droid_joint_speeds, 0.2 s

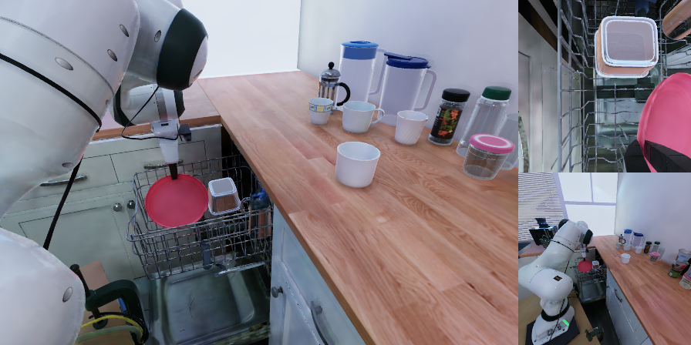R joints 31 49 28 -89 -33 128 139, 390 558 -113, -2 -5 -100, -32 -94 6, 7. Camera 114 -257 389, 52 67 -52, 79 -62 -1

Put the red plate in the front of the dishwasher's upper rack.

[0.03, 0.08, -0.02, 0.04, -0.03, 0.03, 0.02, 1.00]
